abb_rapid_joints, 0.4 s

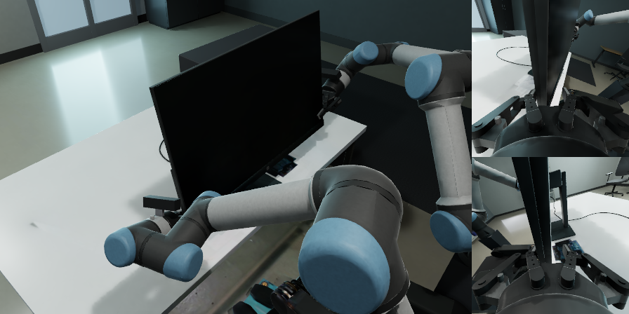R joints -213 -50 64 -58 -41 -130, 682 -315 199, 1 89 -45, 97 -13 -22, 54. L joints -164 -58 93 -119 -152 81, 636 341 184, 20 -86 -46, -92 -33 22, 54. Camera 59 808 950, 53 -59 -61, -74 -67 0
T_ROB_R: MoveAbsJ [-213.0,-49.5,64.4,-58.5,-41.2,-130.2], vmax, fine, tool0;
T_ROB_R: g_MoveTo 53.9;
T_ROB_L: MoveAbsJ [-163.9,-58.4,92.5,-119.3,-152.3,80.9], vmax, fine, tool0;
T_ROB_L: g_MoveTo 54.1;

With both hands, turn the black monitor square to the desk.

T_ROB_R: MoveAbsJ [-214.7,-47.9,59.5,-54.0,-42.4,-131.8], vmax, fine, tool0;
T_ROB_R: g_MoveTo 70.5;
T_ROB_L: MoveAbsJ [-161.2,-59.2,89.4,-110.3,-151.9,86.6], vmax, fine, tool0;
T_ROB_L: g_MoveTo 69.9;
